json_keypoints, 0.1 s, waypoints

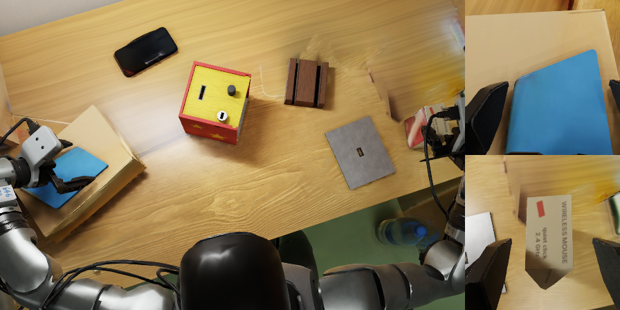R 249 -417 118, 64 -3 -77, -4 -100 1, 63. L 292 281 91, 21 -66 -72, -86 -48 18, 82. Camera 97 10 942, 19 -3 -98, -15 -99 0
{"right": {"points": [171.9, -413.1, 209.8, 250.1, -375.3, 117.2, 247.0, -458.4, 118.0]}, "left": {"points": [266.7, 359.7, 177.7, 248.0, 256.6, 100.2, 335.5, 305.0, 81.4]}}

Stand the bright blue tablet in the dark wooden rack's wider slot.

{"right": {"points": [171.2, -414.3, 209.5, 249.7, -374.4, 117.7, 247.2, -458.7, 117.6]}, "left": {"points": [266.2, 359.2, 173.3, 248.2, 255.0, 97.0, 335.6, 303.6, 78.0]}}
